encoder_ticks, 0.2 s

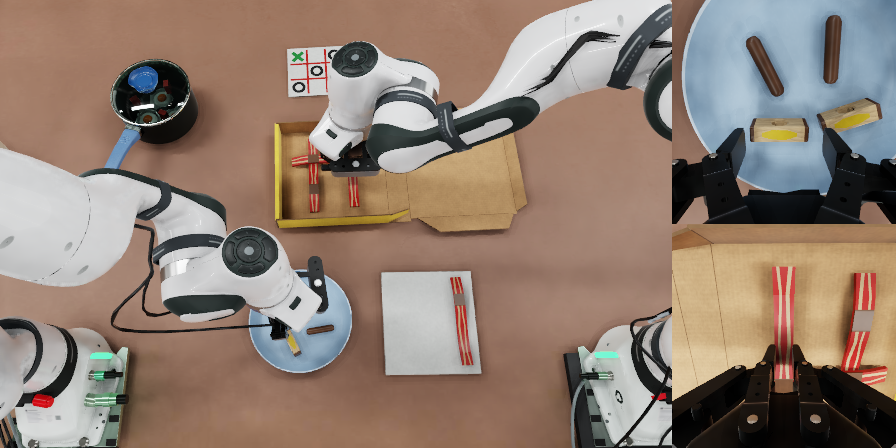R joints 10 52 48 -98 -47 127 -104, 405 -6 38, -1 0 -100, -4 100 0, 19. L joints -53 7 -22 -155 6 162 1, 100 134 45, -1 0 -100, -99 -14 1, 65. Camera -108 16 1032, 36 1 -93, 0 -100 -1
2164,2639,2600,931,1518,3493,863,19,1446,2131,1795,282,2119,3888,2063,65

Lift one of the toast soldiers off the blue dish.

2187,2663,2580,952,1504,3504,870,0,1434,2143,1814,287,2158,3893,2029,65
